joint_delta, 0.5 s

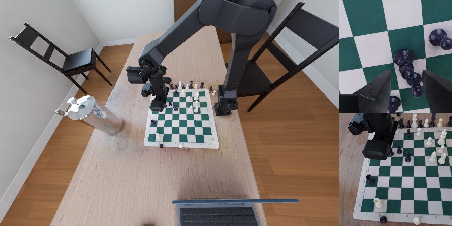R joints -7 103 68 -58 1 4, 301 -40 49, -4 -1 -100, -20 -98 1, 27. Camera 224 254 473, 10 -47 -88, -99 -2 -10

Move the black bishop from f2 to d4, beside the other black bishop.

R500514478536500500480
